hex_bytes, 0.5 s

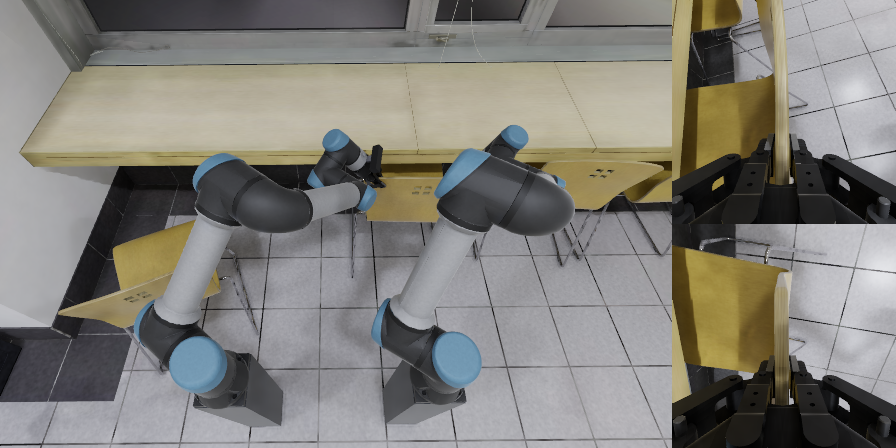R 456 1021 833, -22 96 17, 10 20 -97, 11. L 162 1023 842, 60 80 7, -16 21 -97, 12. Camera 1090, 0 84 54, 100 1 0

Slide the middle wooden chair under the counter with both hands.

88B7A97F4800800800FFE84D790854800800800FFF
